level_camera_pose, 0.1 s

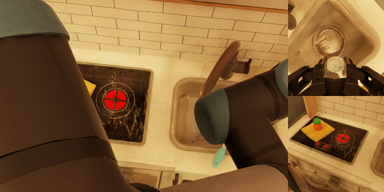R 204 806 268, -11 99 9, 60 13 -79, 35. Camera 909, 0 92 38, 100 0 0
R551702317489599509560513421035

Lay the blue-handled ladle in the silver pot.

R554704325491599508516510402000
